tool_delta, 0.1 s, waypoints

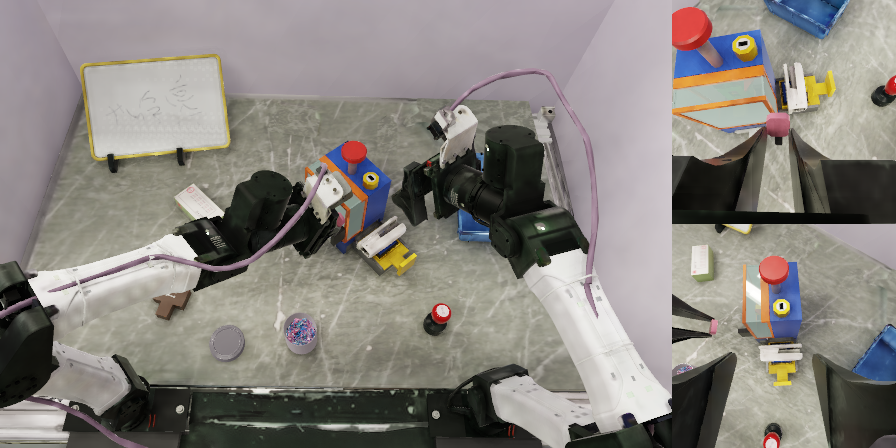R 152 648 470, -55 42 72, 80 0 61, 76. L 20 735 448, 75 39 54, 55 9 -83, 21. Camera 938, 3 86 52, 100 -4 0

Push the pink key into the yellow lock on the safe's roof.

R500500500500501501501 L552475517508536493488
